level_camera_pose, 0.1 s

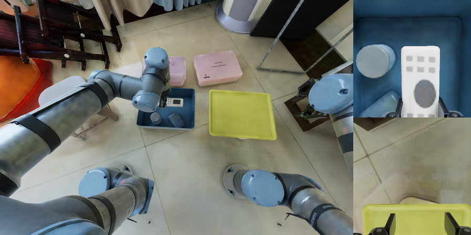R 472 504 209, 0 100 0, -8 0 -100, 63. L -63 653 305, 0 100 -1, 6 1 100, 44. Camera 766, 0 95 31, 100 0 0
R618626302500600500492500400063 L484663326500600499506501600044

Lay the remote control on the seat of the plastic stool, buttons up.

L484658326500600499506501600004
